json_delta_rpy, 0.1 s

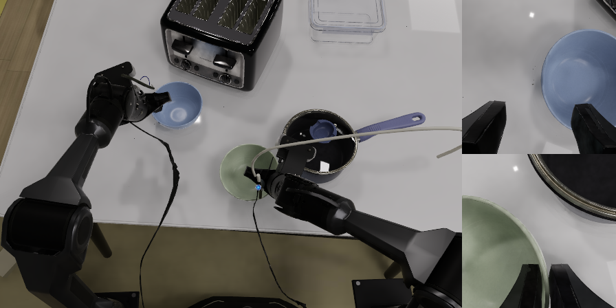R 284 -51 87, 44 6 -90, -29 -93 -21, 4. L 438 253 122, 44 -1 -90, 29 -94 15, 48. Camera -13 32 903, 40 2 -91, 2 -100 -1

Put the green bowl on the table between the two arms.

{"right": {"position": {"x": 0.0, "y": 0.1, "z": -1.1}, "rotation": {"roll": -0.1, "pitch": -0.1, "yaw": 0.3}, "grip": 0.00}, "left": {"position": {"x": 1.2, "y": -0.1, "z": -2.6}, "rotation": {"roll": 0.2, "pitch": 0.4, "yaw": 0.2}, "grip": 0.57}}
